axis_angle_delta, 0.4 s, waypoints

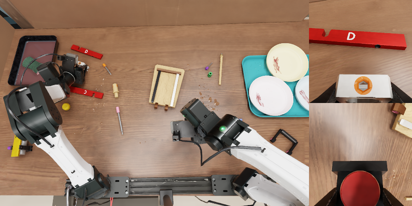R 209 -94 117, 32 7 -95, 94 9 32, 42. L 521 391 23, 83 -26 -49, -30 -95 -1, 42. Camera 63 38 795, 33 2 -95, -2 -100 -3

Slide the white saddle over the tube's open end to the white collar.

right position: 1.0 0.4 1.0; rotation: 0.36 0.40 -0.84 23.9; gripper: 0.0
left position: 0.0 0.0 0.0; gripper: 0.0
